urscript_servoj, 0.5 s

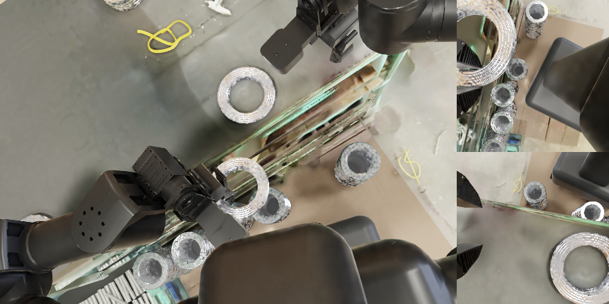R joints -111 -53 104 -120 -12 38 84, 423 -181 94, 0 0 -100, 89 45 0, 43. L joints -63 52 -66 -152 -10 31 -104, 212 100 55, -16 -6 -99, -44 90 2, 24. Camera 147 -58 853, 19 14 -97, -30 -94 -19
servoj([-1.9326, -0.9213, 1.8126, -2.1013, -0.2088, 0.6679, 1.4613]) # right
rq_move(138) # right
servoj([-1.0915, 0.9144, -1.1559, -2.6443, -0.1742, 0.5416, -1.8112]) # left
rq_move(190) # left

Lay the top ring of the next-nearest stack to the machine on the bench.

rq_move(136) # right
servoj([-1.2197, 1.0082, -1.2346, -2.3915, -0.2360, 0.4479, -1.7265]) # left
rq_move(255) # left
